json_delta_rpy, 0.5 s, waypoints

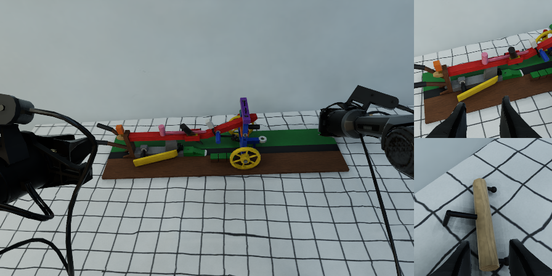R 558 -390 34, 53 -68 -51, -76 -65 8, 26. L 254 223 292, 85 -25 -46, -28 -96 0, 22. Camera -9 26 550, 72 3 -70, 0 -100 -5

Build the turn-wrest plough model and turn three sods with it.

{"right": {"position": {"x": 20.6, "y": -24.2, "z": -17.6}, "rotation": {"roll": 0.3, "pitch": 0.0, "yaw": 0.6}, "grip": 0.27}, "left": {"position": {"x": 0.1, "y": 0.2, "z": -0.1}, "rotation": {"roll": 0.1, "pitch": 0.0, "yaw": 0.0}, "grip": 0.23}}
